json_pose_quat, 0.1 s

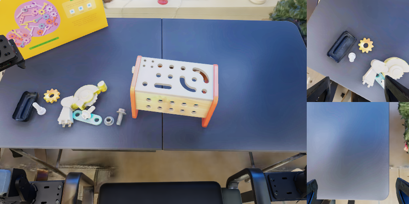R 270 -444 302, 47 -1 -88, 0 -100 1, 98. L 284 413 210, 24 9 -97, 52 -85 5, 69. Camera -71 52 670, 48 -3 -88, -4 -100 1
{"right": {"position": [0.270, -0.444, 0.302], "rotation": [0.003, 0.970, -0.001, 0.241], "gripper": 0.098}, "left": {"position": [0.284, 0.413, 0.210], "rotation": [0.010, -0.953, -0.274, -0.127], "gripper": 0.069}}

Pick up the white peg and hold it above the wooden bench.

{"left": {"position": [0.278, 0.403, 0.164], "rotation": [0.064, -0.874, -0.468, -0.117], "gripper": 0.056}}
